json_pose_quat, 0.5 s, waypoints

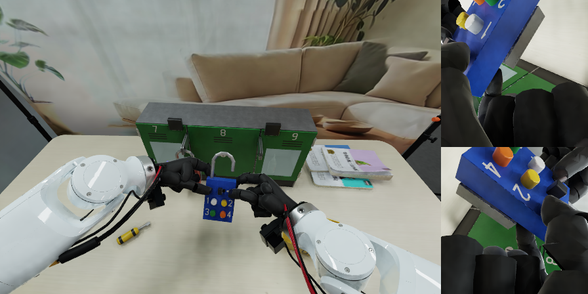R 420 -33 217, 25 95 20, -77 7 64, 21, tips -3 -137 188, -3 -165 188, -20 -127 109, -5 -129 101, 11 -124 92. L 425 16 219, -28 -93 -25, 77 -7 -63, 21, tips -21 121 189, -25 152 183, -34 122 110, -15 126 105, -3 128 97. Camera 161 -12 613, 71 1 -70, 0 -100 -1
{"right": {"position": [0.420, -0.033, 0.217], "rotation": [0.411, -0.187, 0.605, 0.656], "gripper": 0.021, "thumb": [-0.003, -0.137, 0.188], "index": [-0.003, -0.165, 0.188], "middle": [-0.020, -0.127, 0.109], "ring": [-0.005, -0.129, 0.101], "little": [0.011, -0.124, 0.092]}, "left": {"position": [0.425, 0.016, 0.219], "rotation": [0.172, 0.433, 0.661, -0.589], "gripper": 0.021, "thumb": [-0.021, 0.121, 0.189], "index": [-0.025, 0.152, 0.183], "middle": [-0.034, 0.122, 0.110], "ring": [-0.015, 0.126, 0.105], "little": [-0.003, 0.128, 0.097]}}

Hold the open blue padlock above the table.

{"right": {"position": [0.416, -0.032, 0.212], "rotation": [0.412, -0.189, 0.605, 0.654], "gripper": 0.047, "thumb": [-0.011, -0.129, 0.194], "index": [-0.009, -0.174, 0.193]}, "left": {"position": [0.425, 0.017, 0.218], "gripper": 0.000, "ring": [-0.015, 0.126, 0.104]}}
